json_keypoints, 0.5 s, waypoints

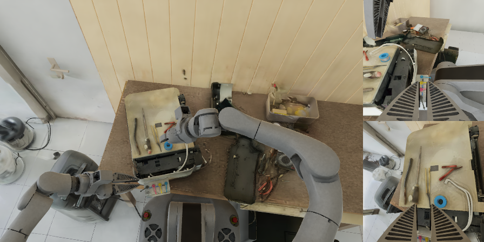R 514 135 279, 20 46 -86, 29 -87 -40, 27. L 337 243 229, 25 -74 -62, -96 -28 -4, 14. Camera 40 49 1277, 50 2 -87, 6 -100 1
{"right": {"points": [490.1, 80.0, 383.3, 507.7, 155.8, 288.9, 521.3, 114.5, 270.1]}, "left": {"points": [307.2, 332.1, 304.1, 320.5, 238.0, 228.8, 352.9, 247.7, 230.1]}}

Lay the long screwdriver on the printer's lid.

{"right": {"points": [490.9, 78.3, 381.2, 508.5, 154.4, 286.9, 522.4, 112.3, 267.9]}, "left": {"points": [307.3, 332.1, 304.0, 320.1, 238.0, 228.7, 353.0, 247.7, 230.0]}}
